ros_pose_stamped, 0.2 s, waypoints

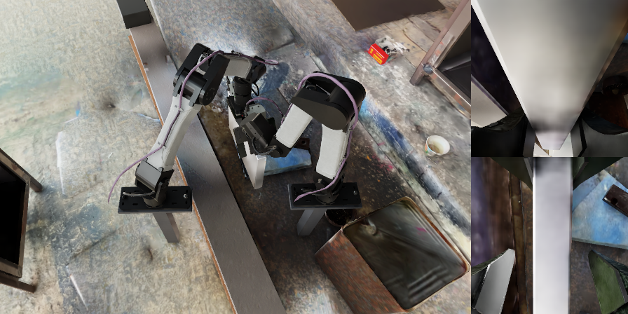R 223 -56 330, 69 19 -70, 30 -95 3, 86. L 305 -31 324, -8 -2 -100, 30 -95 0, 33. Camera -387 54 1296, 50 -4 -86, -3 -100 3
right_pose: {position: {x: 0.2232, y: -0.0556, z: 0.3303}, orientation: {x: -0.911, y: -0.145, z: -0.384, w: 0.046}}
right_gripper: {position: 0.0863}
left_pose: {position: {x: 0.3046, y: -0.0314, z: 0.3241}, orientation: {x: 0.988, y: 0.151, z: -0.043, w: 0.005}}
left_gripper: {position: 0.0327}

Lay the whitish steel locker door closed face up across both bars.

right_pose: {position: {x: 0.2262, y: -0.0547, z: 0.3305}, orientation: {x: -0.910, y: -0.151, z: -0.384, w: 0.042}}
right_gripper: {position: 0.0451}
left_pose: {position: {x: 0.3019, y: -0.0286, z: 0.3239}, orientation: {x: 0.987, y: 0.152, z: -0.046, w: 0.000}}
left_gripper: {position: 0.0000}
